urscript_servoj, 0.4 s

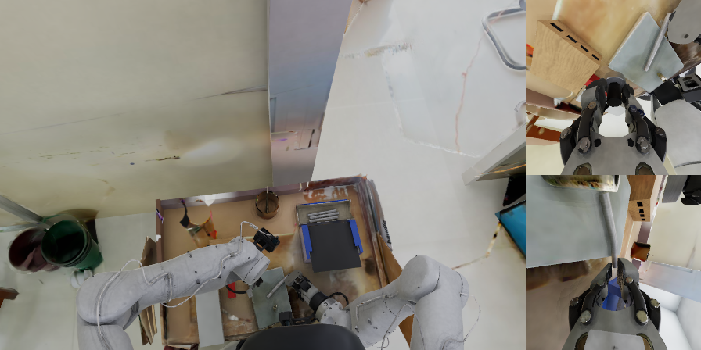R joints -8 -67 -67 -102 -100 50 47, 339 -75 31, 68 56 -47, 42 23 88, 9. L joints 6 -68 13 -94 4 28 -68, 345 54 104, -1 -1 -100, -70 -71 1, 25. Camera 185 26 1280, 38 -3 -93, -8 -100 0
servoj([-0.1404, -1.1639, -1.1677, -1.7776, -1.7443, 0.8664, 0.8195]) # right
rq_move(236) # right
servoj([0.1131, -1.1927, 0.2289, -1.6371, 0.0643, 0.4939, -1.1827]) # left
rq_move(203) # left

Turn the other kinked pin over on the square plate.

servoj([-0.1856, -1.0913, -1.0828, -1.7757, -1.8006, 0.7870, 0.7994]) # right
rq_move(243) # right
servoj([0.1639, -1.4462, 0.2561, -1.4881, 0.0924, 0.4802, -1.1771]) # left
rq_move(255) # left
